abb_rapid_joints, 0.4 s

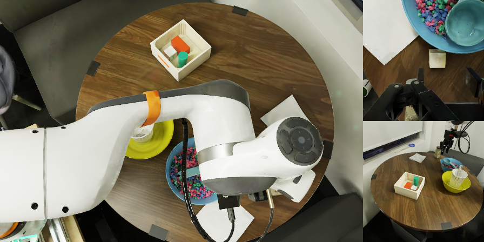R joints -19 20 0 -91 1 111 -1, 627 -212 100, -1 1 -100, 33 94 0, 58. Camera 442 -228 827, 14 27 -95, 89 -46 0
MoveAbsJ [-18.8,20.4,-0.2,-90.9,0.7,111.5,-0.8], vmax, fine, tool0;
g_MoveTo 58.4;

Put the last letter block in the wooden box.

MoveAbsJ [-18.7,21.9,-0.2,-89.0,0.5,111.5,-0.8], vmax, fine, tool0;
g_MoveTo 57.6;
